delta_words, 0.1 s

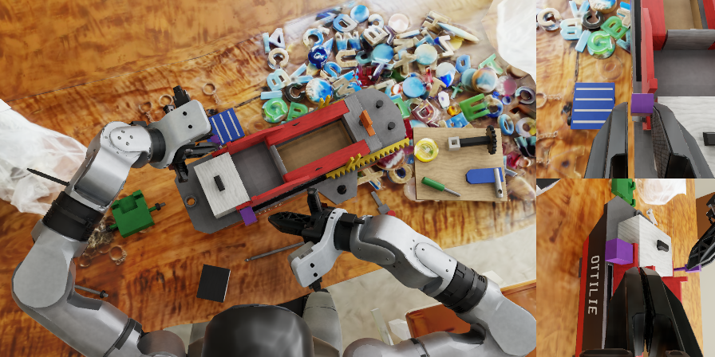R 11 711 100, -85 48 24, -27 -77 58, 0. L -86 714 227, 65 71 28, 40 0 -92, 13. Camera 846, 0 97 23, 100 0 0

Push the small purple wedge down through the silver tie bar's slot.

R right 1 down 8 near 11 ccw 1 L left 2 down 8 near 1 tipnear 1 tipleft 1 close 13
